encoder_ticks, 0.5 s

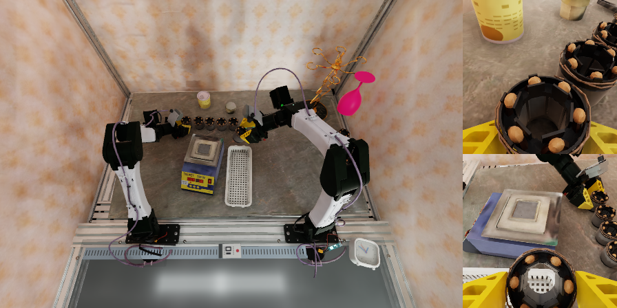R joints 18 103 84 -42 -55 -55, 348 -45 201, 0 86 -51, 100 -2 -3, 50. L joints 9 130 71 19 50 29, 517 230 23, 57 -71 -42, -76 -65 6, 49. Camera -115 3 852, 49 0 -87, 0 -100 0
2254,3225,3001,1566,1422,1425,50,2152,3529,2860,2259,2613,2379,49

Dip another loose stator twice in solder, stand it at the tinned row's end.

2257,3217,3001,1572,1398,1429,7,2161,3532,2859,2314,2662,2384,6
